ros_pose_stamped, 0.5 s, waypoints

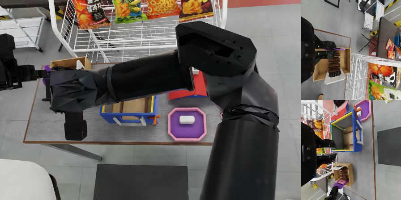R 440 50 211, 43 -1 -90, 4 100 0, 18. L 561 334 118, 47 4 -88, 9 -100 0, 5. Camera 135 -192 839, 37 11 -92, 0 -99 -12
right_pose: {position: {x: 0.4398, y: 0.0495, z: 0.2106}, orientation: {x: 0.021, y: 0.975, z: -0.003, w: 0.222}}
right_gripper: {position: 0.0181}
left_pose: {position: {x: 0.5608, y: 0.3335, z: 0.1185}, orientation: {x: -0.969, y: -0.041, z: -0.243, w: 0.012}}
left_gripper: {position: 0.0048}

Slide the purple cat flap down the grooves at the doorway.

right_pose: {position: {x: 0.4345, y: -0.0304, z: 0.2142}, orientation: {x: 0.284, y: 0.950, z: 0.032, w: 0.122}}
right_gripper: {position: 0.0574}
left_pose: {position: {x: 0.5532, y: 0.3226, z: 0.2084}, orientation: {x: -0.970, y: -0.018, z: -0.243, w: 0.002}}
left_gripper: {position: 0.0000}
